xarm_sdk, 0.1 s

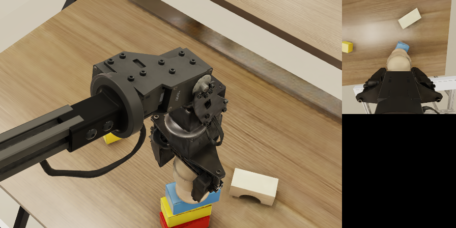R 233 -40 148, -1 0 -100, -15 -99 0, 48. Camera 25 -189 601, 46 37 -80, 63 -78 0
arm.set_servo_cartesian([232.8, -39.7, 148.3, 179.9, 0.3, -8.4])
arm.set_gripper_position(836)

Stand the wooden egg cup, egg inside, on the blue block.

arm.set_servo_cartesian([225.2, -38.8, 162.7, 179.9, 0.7, -8.3])
arm.set_gripper_position(850)
